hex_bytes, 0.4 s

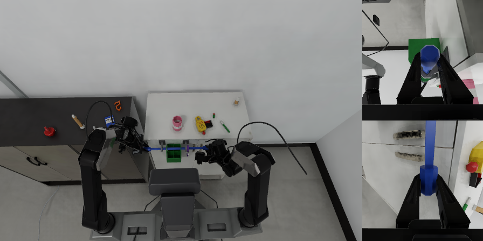R 144 975 417, -32 68 66, -1 -70 71, 22. L -173 969 408, 50 86 3, -2 -3 100, 22. Camera 958, 1 86 52, 100 -1 0

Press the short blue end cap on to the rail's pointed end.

8587FC7FB80885B7EEFFF74B7DC8448247B881DFFF
